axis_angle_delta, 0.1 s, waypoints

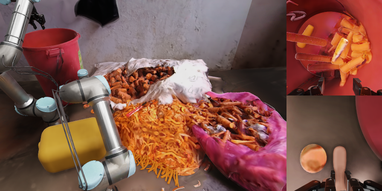R 321 431 16, 4 13 -99, 24 96 14, 20. L 180 666 614, 20 20 -96, -71 71 0, 56. Camera -88 -784 982, 52 61 -61, 76 -65 0

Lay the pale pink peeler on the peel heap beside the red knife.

right position: -1.0 -0.1 1.3; rotation: 0.38 0.49 -0.78 0.5; gripper: 0.0
left position: 0.0 0.0 0.0; rotation: 0.38 -0.34 0.86 0.2; gripper: 5.6
